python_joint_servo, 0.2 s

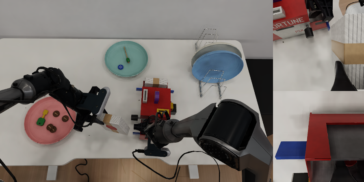R joints 55 118 -45 -75 22 -50, 246 -81 53, 40 -2 -92, 8 100 1, 27. L joints -19 98 -51 -41 53 115, 235 97 180, -15 -51 -85, -95 30 -1, 28. Camera -2 1 854, 44 -2 -90, -1 -100 2
right.servo_j([0.954, 2.063, -0.780, -1.305, 0.377, -0.874])
right.gripper.move(0.027)
left.servo_j([-0.338, 1.709, -0.895, -0.711, 0.917, 2.013])
left.gripper.move(0.028)

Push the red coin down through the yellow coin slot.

right.servo_j([0.974, 2.008, -0.763, -1.190, 0.397, -0.979])
right.gripper.move(0.022)
left.gripper.move(0.017)
